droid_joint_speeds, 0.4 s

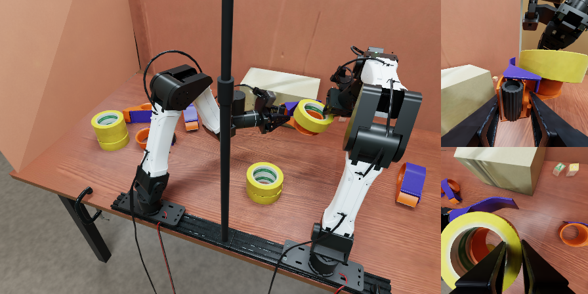R joints 1 100 94 -62 -22 -14, 401 -192 225, 35 37 -86, 35 -90 -24, 22. L joints -27 113 46 66 31 1, 400 -52 187, 52 -85 0, -85 -52 -1, 41. Camera -396 -123 733, 70 26 -67, 35 -94 0

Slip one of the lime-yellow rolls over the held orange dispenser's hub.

[0.12, 0.02, 0.06, -0.05, 0.17, -0.01, 1.00, 0.00, 0.00, 0.00, 0.00, 0.00, 0.00, 1.00]
